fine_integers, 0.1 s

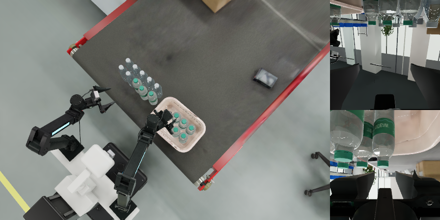R 555 -89 232, 85 -14 -50, 15 99 -1, 44. L 386 244 269, 91 -42 -6, 42 91 -1, 83. Camera 345 -237 1488, 16 16 -97, 71 -71 0
55500,-8922,23175,1562,20941,-1016,4404,38639,24392,26949,3469,16079,-3371,8292

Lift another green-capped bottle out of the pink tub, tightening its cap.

55470,-9221,23308,1693,20921,-1088,4426,38632,24396,26941,3463,16078,-3369,8380
